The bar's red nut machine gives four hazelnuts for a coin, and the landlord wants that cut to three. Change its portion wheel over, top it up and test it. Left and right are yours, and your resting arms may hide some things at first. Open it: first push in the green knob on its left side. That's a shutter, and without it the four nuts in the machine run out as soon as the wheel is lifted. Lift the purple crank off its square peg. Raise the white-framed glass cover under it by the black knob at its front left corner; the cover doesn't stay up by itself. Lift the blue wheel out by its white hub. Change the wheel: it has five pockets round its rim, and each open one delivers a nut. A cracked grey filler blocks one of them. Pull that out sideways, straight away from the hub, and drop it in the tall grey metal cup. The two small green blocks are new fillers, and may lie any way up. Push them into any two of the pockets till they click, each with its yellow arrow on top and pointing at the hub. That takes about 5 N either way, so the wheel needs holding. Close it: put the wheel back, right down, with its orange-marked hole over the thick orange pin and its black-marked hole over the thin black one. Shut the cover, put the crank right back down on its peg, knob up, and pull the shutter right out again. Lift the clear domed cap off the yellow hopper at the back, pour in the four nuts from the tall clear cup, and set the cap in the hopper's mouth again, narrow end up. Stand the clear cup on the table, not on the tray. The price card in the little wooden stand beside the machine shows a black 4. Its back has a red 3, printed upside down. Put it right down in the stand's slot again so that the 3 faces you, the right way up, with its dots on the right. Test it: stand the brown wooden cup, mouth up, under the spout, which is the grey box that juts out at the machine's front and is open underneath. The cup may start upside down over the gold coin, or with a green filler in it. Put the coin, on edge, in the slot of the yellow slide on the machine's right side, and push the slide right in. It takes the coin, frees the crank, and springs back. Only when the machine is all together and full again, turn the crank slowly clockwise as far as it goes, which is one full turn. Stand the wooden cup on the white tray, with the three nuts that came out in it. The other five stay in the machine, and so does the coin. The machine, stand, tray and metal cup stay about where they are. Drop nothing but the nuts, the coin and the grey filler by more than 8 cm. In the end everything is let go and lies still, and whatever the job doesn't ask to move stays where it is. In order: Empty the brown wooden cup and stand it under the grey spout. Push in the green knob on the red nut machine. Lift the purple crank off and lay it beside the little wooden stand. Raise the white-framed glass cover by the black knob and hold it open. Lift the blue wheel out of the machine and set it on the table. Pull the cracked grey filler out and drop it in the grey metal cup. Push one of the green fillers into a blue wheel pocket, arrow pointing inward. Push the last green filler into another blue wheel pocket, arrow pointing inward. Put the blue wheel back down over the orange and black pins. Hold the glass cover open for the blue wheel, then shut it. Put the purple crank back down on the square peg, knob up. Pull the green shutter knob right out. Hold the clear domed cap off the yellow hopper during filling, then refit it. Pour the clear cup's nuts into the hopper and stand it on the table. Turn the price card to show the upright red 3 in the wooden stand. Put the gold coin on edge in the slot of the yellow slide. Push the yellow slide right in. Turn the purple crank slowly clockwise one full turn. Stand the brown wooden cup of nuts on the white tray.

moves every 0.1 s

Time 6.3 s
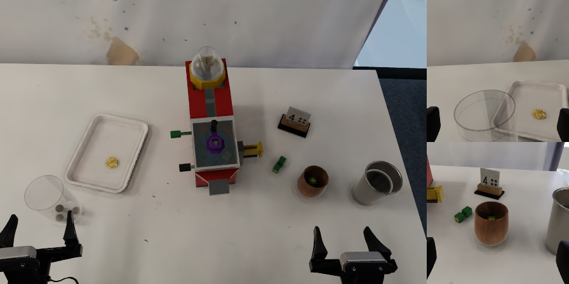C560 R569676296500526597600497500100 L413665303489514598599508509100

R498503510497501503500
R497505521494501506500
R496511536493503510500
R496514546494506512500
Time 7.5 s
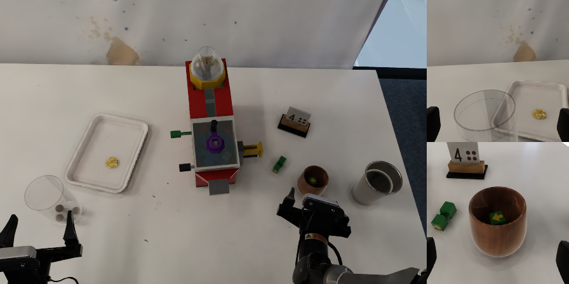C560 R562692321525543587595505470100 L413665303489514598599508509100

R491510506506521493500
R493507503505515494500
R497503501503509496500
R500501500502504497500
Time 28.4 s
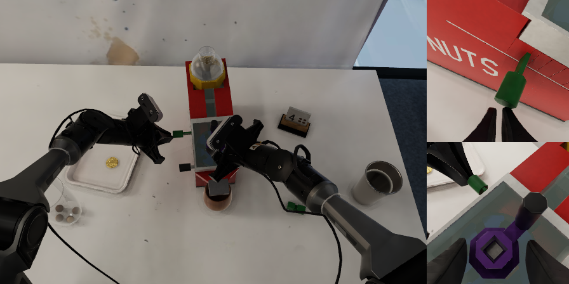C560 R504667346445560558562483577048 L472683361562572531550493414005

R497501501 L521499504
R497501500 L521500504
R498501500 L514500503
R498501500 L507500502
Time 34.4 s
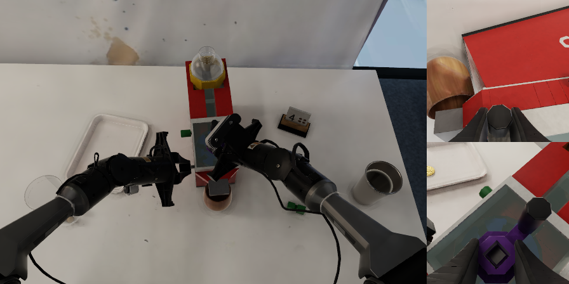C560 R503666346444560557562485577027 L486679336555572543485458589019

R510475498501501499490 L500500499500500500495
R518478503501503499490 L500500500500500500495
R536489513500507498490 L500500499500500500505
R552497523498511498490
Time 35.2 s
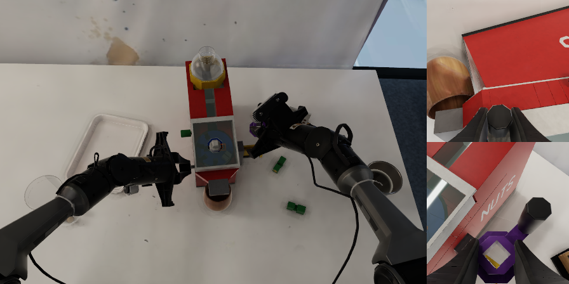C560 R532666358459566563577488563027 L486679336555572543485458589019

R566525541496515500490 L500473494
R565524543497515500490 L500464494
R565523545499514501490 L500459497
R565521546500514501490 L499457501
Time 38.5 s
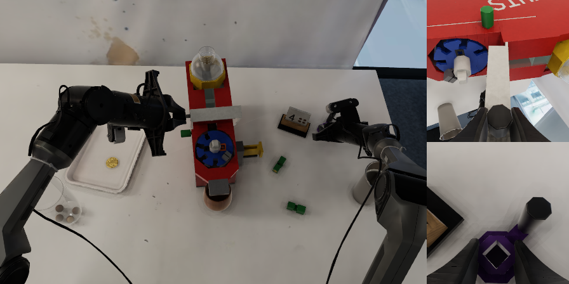C560 R588709384480574564596503528030 L484644349555571544485457589019

R500501499500500500521
R500500500500500500514
R498496503
R498495504
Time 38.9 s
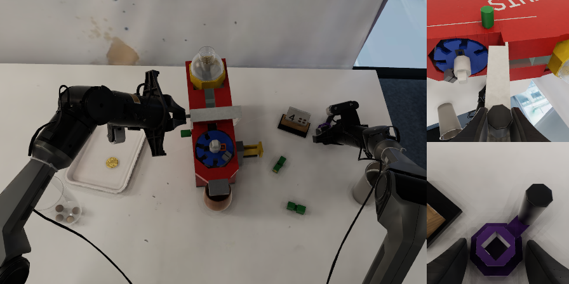C560 R589711383480575563596503527047 L484644349555571544485457589019

R498495504
R498495504
R501482497
R503468489
R497461484500499498494
R493462481499499497494
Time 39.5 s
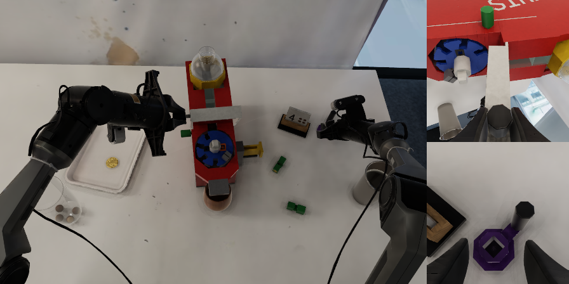C560 R590701381482573565596500526043 L484644349555571544485457589019

R476471481499498492500
R463478482499498489500
R444478481504496484500
R437474480509496482500
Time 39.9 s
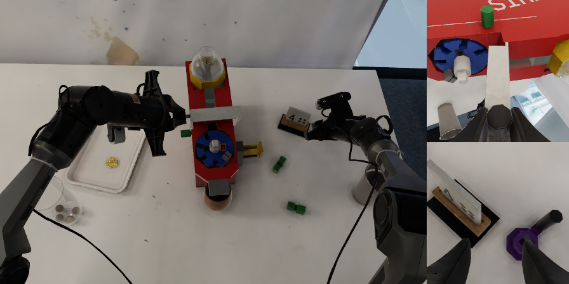C560 R576692376489575565595488530042 L484644349555571544485457589019

R433471477515492485500
R431469476519489489500
R430470474520485496500
R435472474518485500500
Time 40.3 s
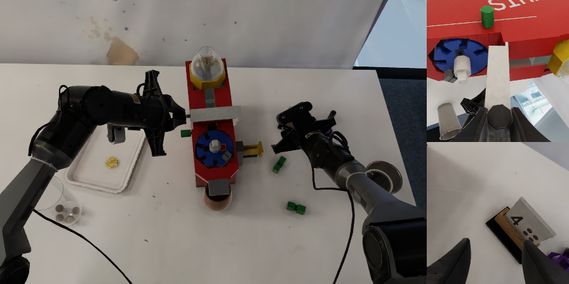C560 R553683368488563577588471538042 L484644349555571544485457589019

R454479481513487502500
R452480476511484507500
R445479469511479510500
R436476459509475513500
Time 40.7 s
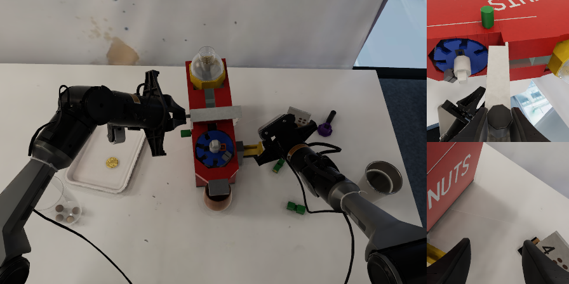C560 R537677360471551581582470549042 L484644349555571544485457589019

R432475453508473514500
R441477453505476514500
R449480455503478512500
R463485463501482509500
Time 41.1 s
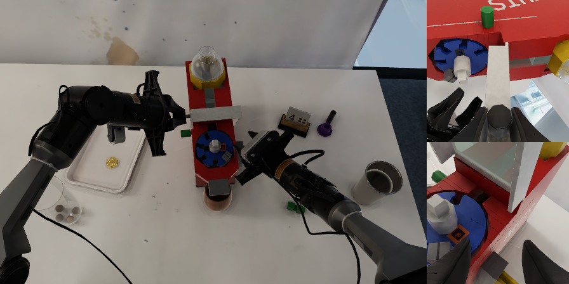C560 R519669347444539573571477567042 L484644349555571544485457589019

R472488469499486507500
R481493476499489505500
R486495481499492504500
R492498487499495502500
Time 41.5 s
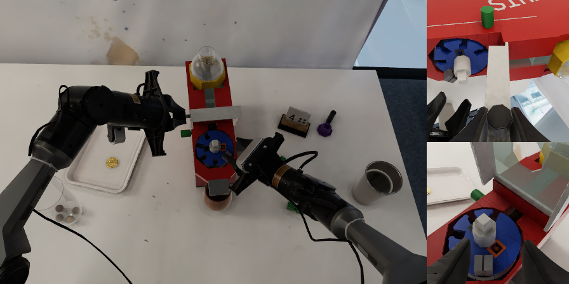C560 R513666341435536566564481574042 L484644349555571544485457589019

R495500491499497501500
R497501494
R498501495
R498501495
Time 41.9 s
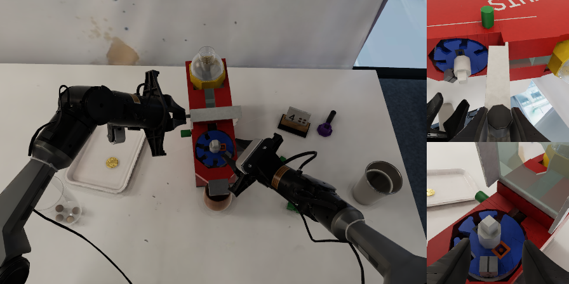C560 R512666340434536566564481575042 L484644349555571544485457589019

R498501496
R499501497
R499501498
hold
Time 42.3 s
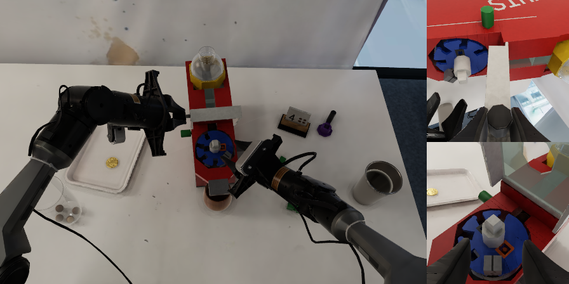C560 R512666340433536565563482575042 L484644349555571544485457589019

hold
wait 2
R493505506
R486510512
R480514518
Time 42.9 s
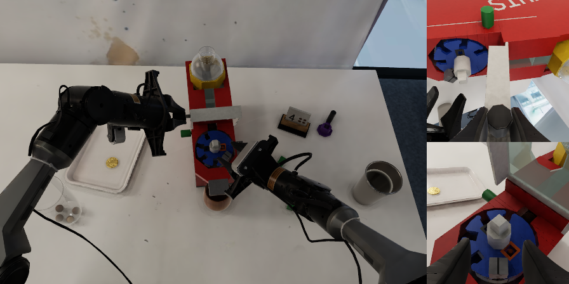C560 R509669340432537564562482576042 L484644349555571544485457589019

R478515523
R481511522
R484508520
R490503514
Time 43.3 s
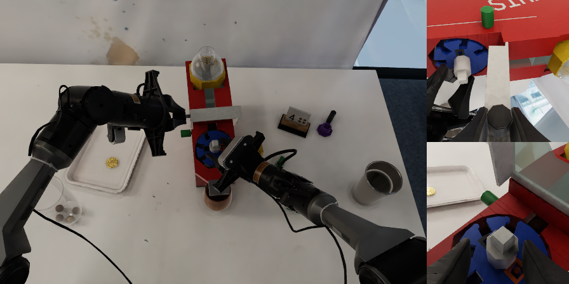C560 R503673346433537564562482576042 L484644349555571544485457589019

R494500509
R498499506
R499499505
R499499505
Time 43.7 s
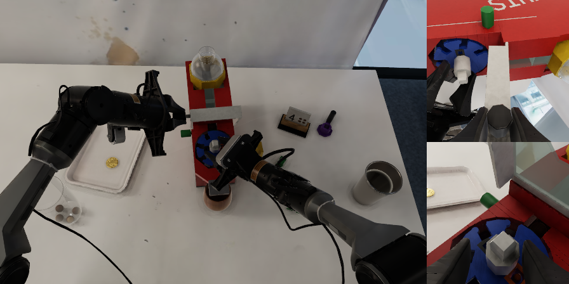C560 R502673347433537564562482576042 L484644349555571544485457589019

R499499505
R499499504
R500499503
hold
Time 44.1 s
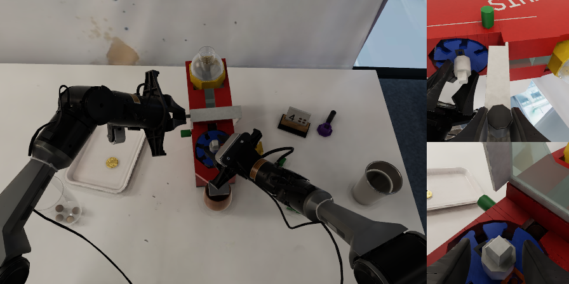C560 R502673348433536564563482576042 L484644349555571544485457589019

hold
hold
hold
R500500500500500500474
R500500500500500500474
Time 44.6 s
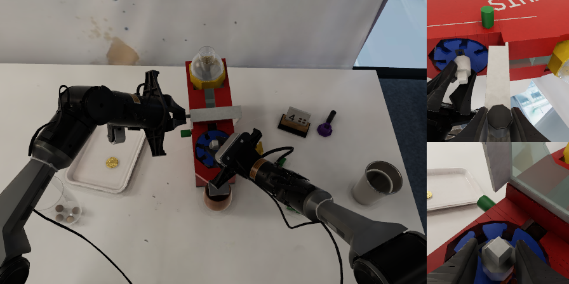C560 R502673348433536565563482576028 L484644349555571544485457589019

R500500500500500500486
R500501499500500500491
R500501499500500499491
R500501499500500499490
R500500498
R500499497
R501498496
R501497495
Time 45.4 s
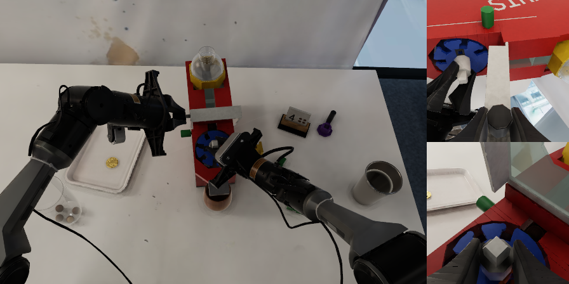C560 R502673348433536565563482575026 L484644349555571544485457589019

R501493494
R501490493
R501485491
R501482491
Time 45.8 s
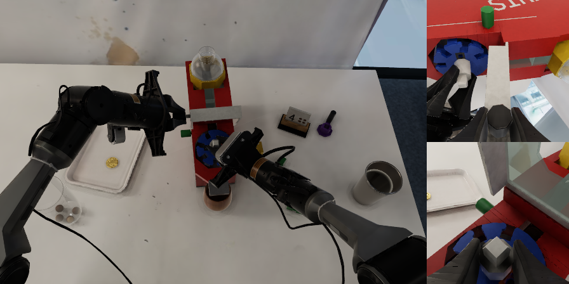C560 R503671347434537565564482575026 L484644349555571543485457589019

R501478490
R500476490
R500481492
R499487495
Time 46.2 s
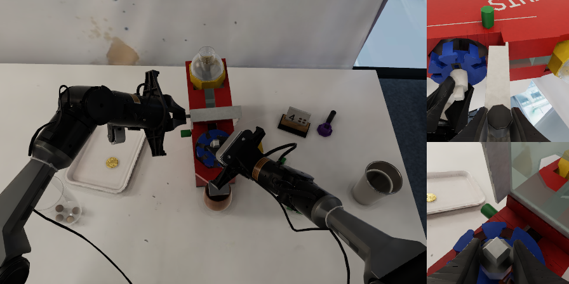C560 R503667345434538564563482575026 L484644349555571543485457589019

R499489498
R500489500
R500489500
R500489500
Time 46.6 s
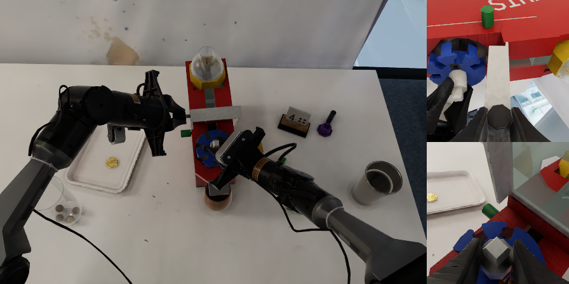C560 R503666344434539564563482576026 L484644349555571543485457589019

R500490500
R499493501
R499496501
R500498501
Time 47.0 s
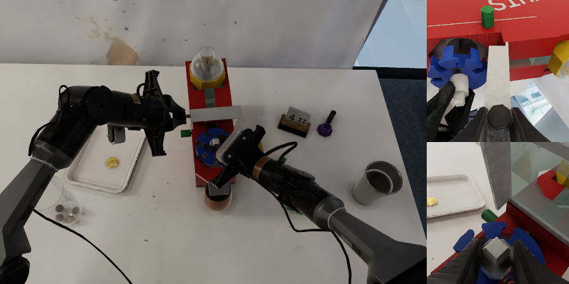C560 R503664344433537565563481576026 L484644349555571543485457589019

hold
hold
R508497491499500499490
R517495481497500498490
R528501469497499498490
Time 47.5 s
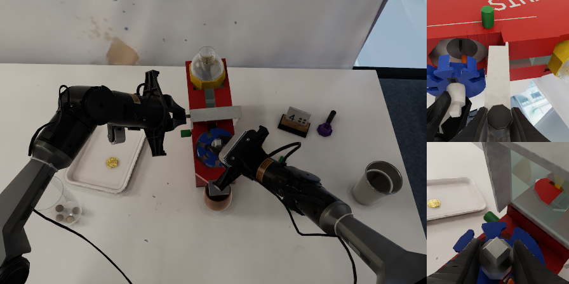C560 R505661341433537564562481576026 L484644349555571543485457589019

R538511463497500497490
R535518458497499498490 L501508491
R527519454497497500490 L502516481
R508517453497494501490 L503524475
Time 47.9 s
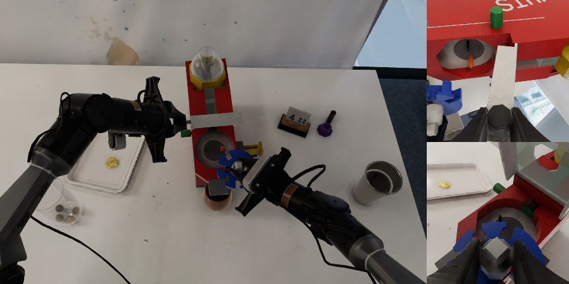C560 R515664327433539563561481577026 L485647345555572543485458590019

R494517453496491501490 L503528475
R480519448496487501490 L502530479
R470521441495483502490 L502530484
R468530437492481501490 L501529490504501500500
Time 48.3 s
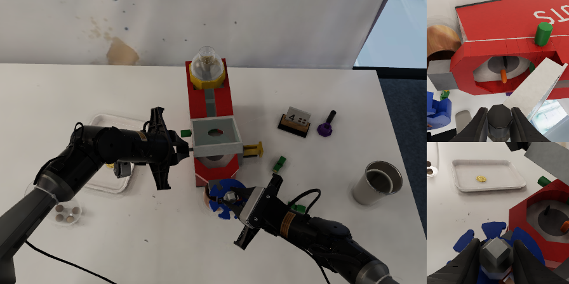C560 R509669310424541551549485586026 L486660336554575539485463592019

R470536439490482499490 L500526494506501499500
R476545445488485496490 L500522498507501499500
R480553451486487493490 L500521500507501499500
R485551460487489492490 L499518502506501499500
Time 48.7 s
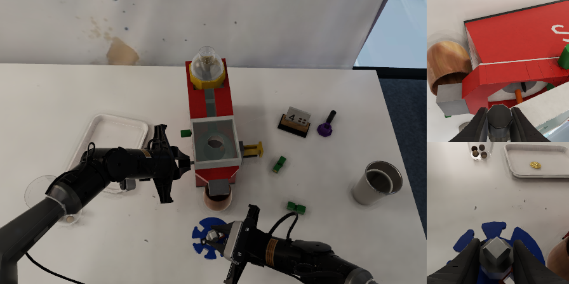C560 R500682294419549531532494594026 L486671334554574541485460590019

R487546466488491492490 L499517502504501499500
R490536475492493495490 L499511502503501499500
R493531482494495497490 L499507502
R497527489496498498490 L499505502
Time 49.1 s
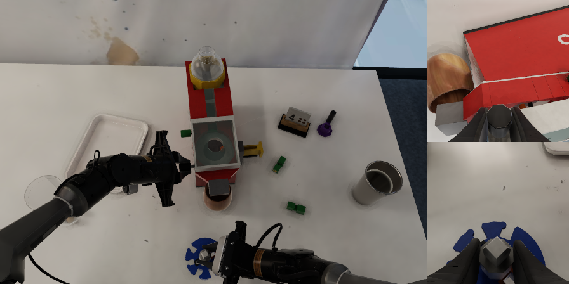C560 R497692287420556521525500597026 L486677335554573543485458590019

R500526493497499499490 L499504501
R502525495 L500501500
R502525496 L500497499
R502518496 L500496498
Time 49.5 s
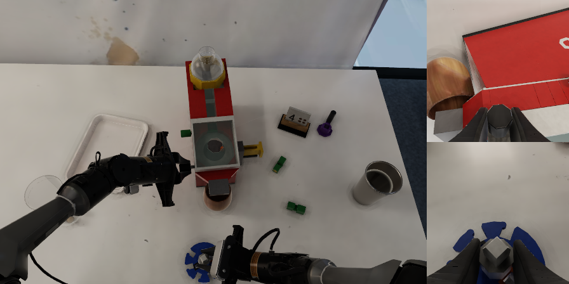C560 R496699286420556520524501597026 L486679336554572543485458590019

R503511496 L500496499
R503507496 L500496498
R504506495 L500496499
R504507495 L500496499
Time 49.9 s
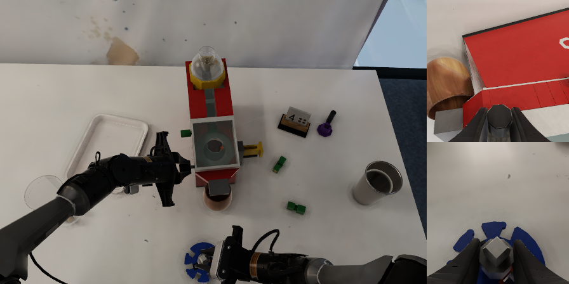C560 R496700286419556520524500597026 L486679336554572543485458590019

R504507495 L500495499
R503505497 L500496498
R502503498 L500496498
L500496498
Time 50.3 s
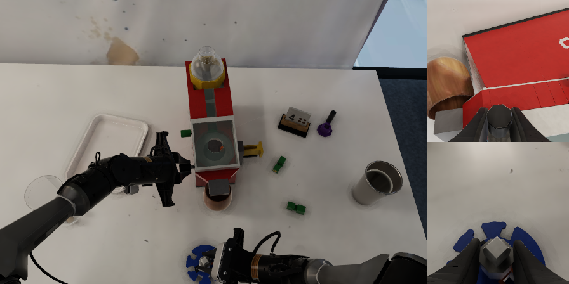C560 R497701285420557519524502597026 L486679336554572543485458590019

L500496498
L500496499
L500496498
R500500500500500500517 L500496498501501499527
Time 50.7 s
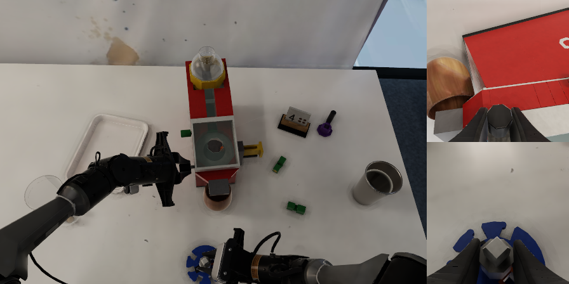C560 R497701285420557519524502597026 L486679336554572543485458590019

R500500500500500500517 L500496499501501499527
R500500500500500500511 L499496499501501499516
R501502500 L499496499
R501502500 L498496499
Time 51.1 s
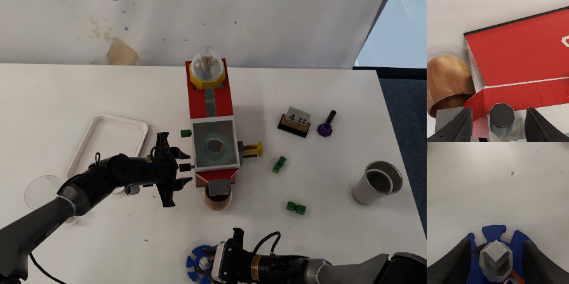C560 R496700285419556519524502597041 L486679336555572543485459590044

R501502500 L498496500
R501502500 L499496500
R512490498 L492486494
R523478495 L485476489
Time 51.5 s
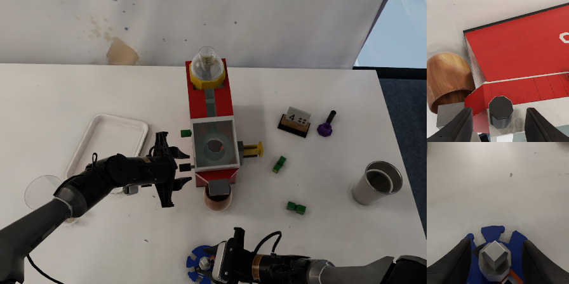C560 R497698285419555520524501597041 L485676335556571543485458589044

R530474493 L484476484503503502500
R532479491 L486483483505506505500
R527492492500498497500 L493498481511512509500
R522502494500498497500 L499508480516516513500
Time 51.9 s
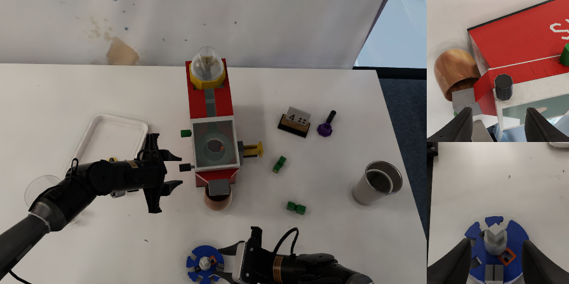C560 R506691283419555519523501597041 L481671329556570544494451587044

R520508495500497498500 L504514478522522516500
R519508495500497500500 L507514478526525518500
R518507493500496500500 L508513479528527518500
R516507492501496500500 L508512479529527518500
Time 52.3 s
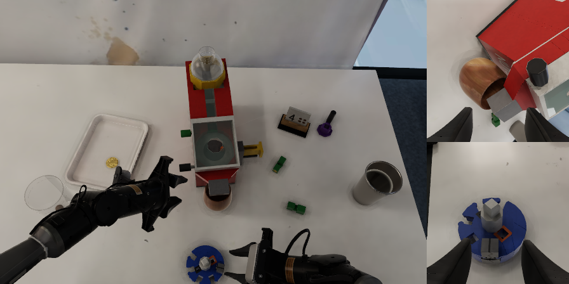C560 R513693283419556518522501597041 L483677320556569545527433569044

R513506492500496500500 L508511478530527518500
R510505493500497500500 L509510478530527517500
R506503495 L509509478530528517500
R503503495 L509509478530528517500
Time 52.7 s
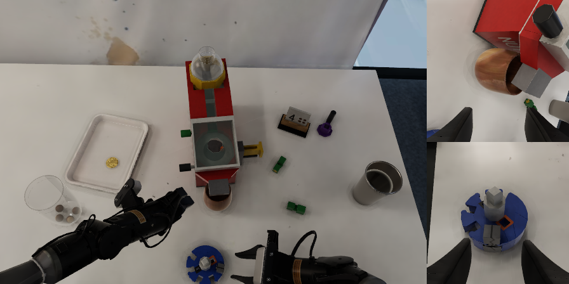C560 R515694282419555517521500598041 L485682311559566547556425534044

R501502496 L509508477530528517500
R501502496 L509507476530528516500
R501502497 L508506475530528516500
R501502497 L508506475530527516500
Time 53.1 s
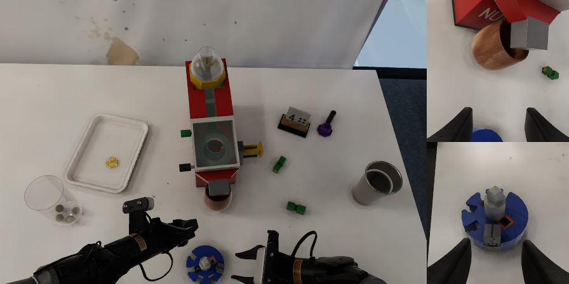C560 R516694281418555517520500598041 L486686303563563547573431495044

R501502497 L507506475530526515500
R500501498 L506506475530526514500
L505506474530527514500
L505506474529527514500
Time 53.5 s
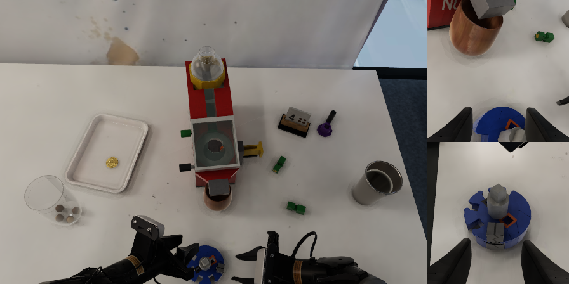C560 R516695281419556516519501598041 L487689294567559546574452453044

L505506474529527514500
L505507474528526513500
L505507478524522511500
L504505482520518509500
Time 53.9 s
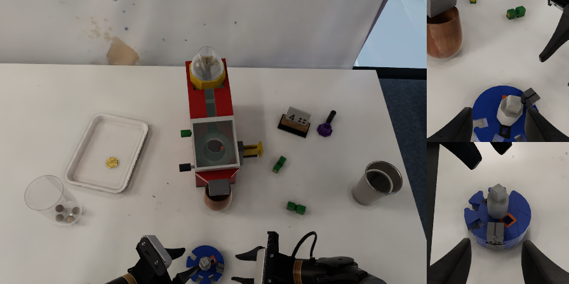C560 R516695281419556516519501598041 L487691286572556542560480423044

L503503488514513506500
L502503491511509504500
L502502495506505502500
L502501498504502501500
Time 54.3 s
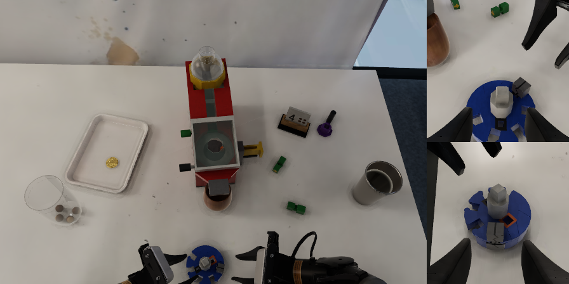C560 R516695281419556516519501598041 L488692282574555539551494414044

L502500500
hold
L502500500
L502500500
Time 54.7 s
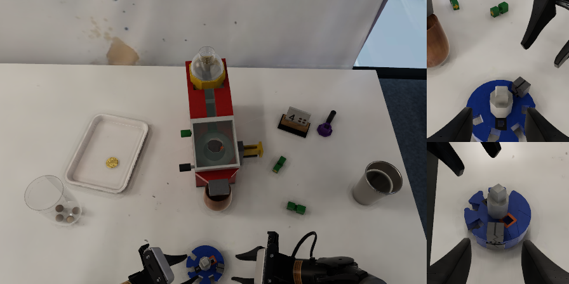C560 R516695281419556516519501598041 L488692282573555540550495414044

L502499500
hold
hold
hold
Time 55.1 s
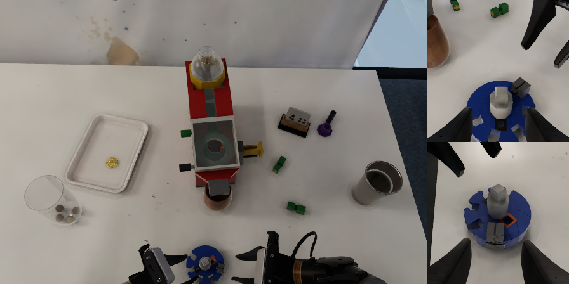C560 R516695281419556516519501598041 L488692282573555540550496414044

R493508501 L508508504500501500500
R486515502500501499500 L514517507499502500500
R481519505 L519521509
R480523507501504499500 L522519509499503498500
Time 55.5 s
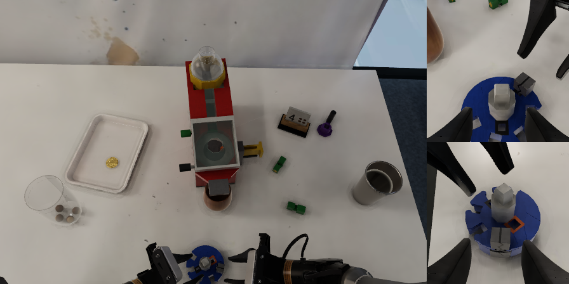C560 R511700280419557514519503598041 L491699284573557539549497413044

R481519507502504500500 L521513508499502497500
R482512508503503501500 L518509508
R488504507503502502500 L512504505
R492499506502501502500 L507500504
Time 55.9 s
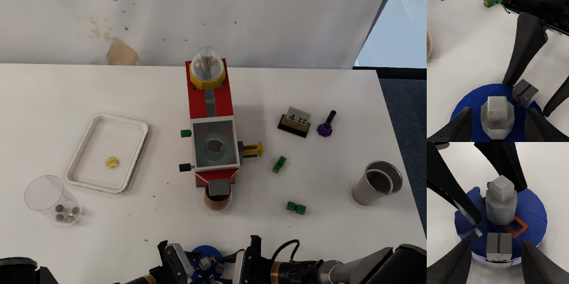C560 R507705282420558517522502598041 L496703286574556538548496412044

R495497504 L503498502
R496496503 L502498502
R496496503 L501499501
R496496503 L501499501
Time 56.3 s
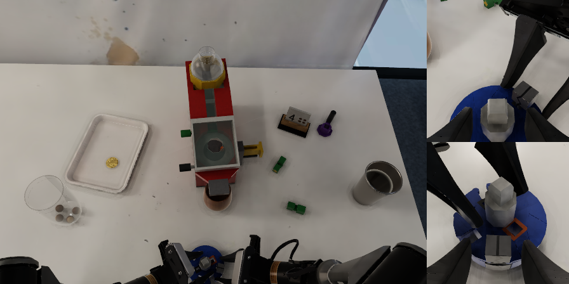C560 R507705282420558517522501598041 L497703286574556538548495412044

R497497502 L501499501
R498498501
hold
hold
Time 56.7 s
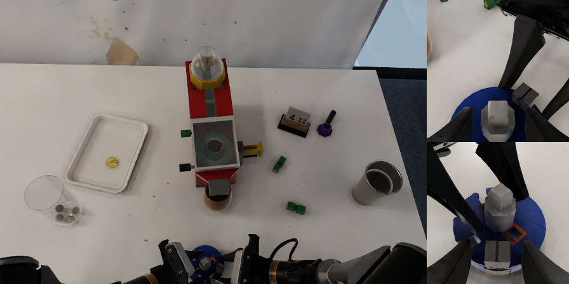C560 R506705282419557517522501598041 L497703286574555537548495412044

hold
R500500501500500500460 L500500500500500500471
R500500500500500500460 L500500500500500500471
R500500500500500500473 L500500500500500500484
